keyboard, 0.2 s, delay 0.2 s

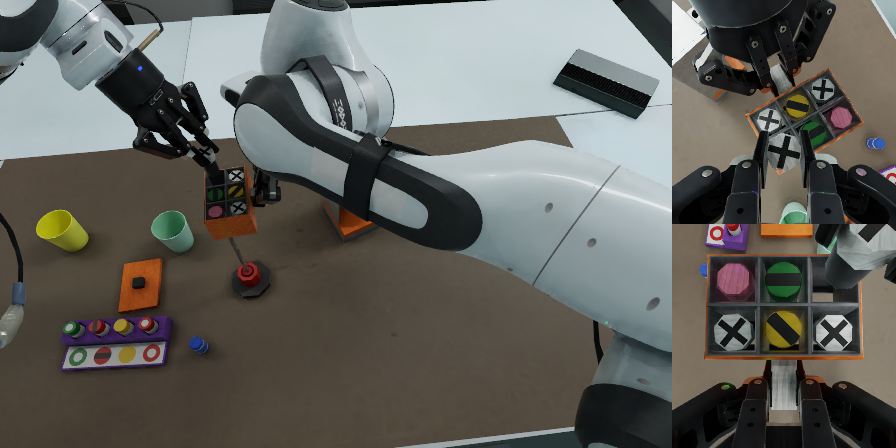R -137 537 376, -34 94 -8, -19 2 98, 19. L -208 449 398, 50 85 -18, -33 0 -94, 26. Camera 810, 0 86 51, 100 0 0

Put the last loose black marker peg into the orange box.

R> x19 L> d1 f8 x26
